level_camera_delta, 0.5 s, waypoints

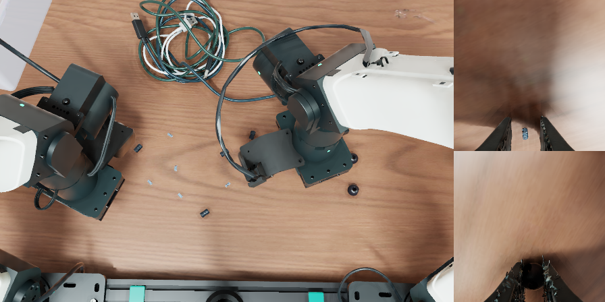R 107 672 210, 0 100 0, -37 0 93, 14. L -197 672 161, -1 100 -1, 89 0 -45, 21. Camera 685, -1 95 32, 100 1 0

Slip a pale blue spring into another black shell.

R498497503500529500527 L500500500499499500499
